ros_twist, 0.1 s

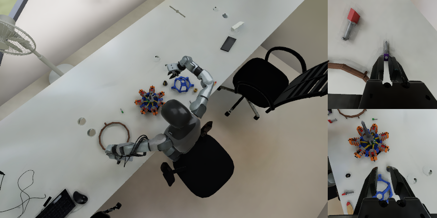R 321 -219 200, 26 60 -76, 92 -40 0, 25. L 129 375 16, -23 -14 -96, -62 78 3, 9. Camera -76 196 1235, 23 -20 -95, -68 -74 -1

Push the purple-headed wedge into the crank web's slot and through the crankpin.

right_twist: {linear: {x: 0.000, y: 0.000, z: 0.000}, angular: {x: 0.00, y: 0.00, z: 0.00}}
right_gripper: {position: 0.026}
left_twist: {linear: {x: -0.004, y: 0.008, z: 0.002}, angular: {x: 0.02, y: 0.01, z: -0.05}}
left_gripper: {position: 0.000}
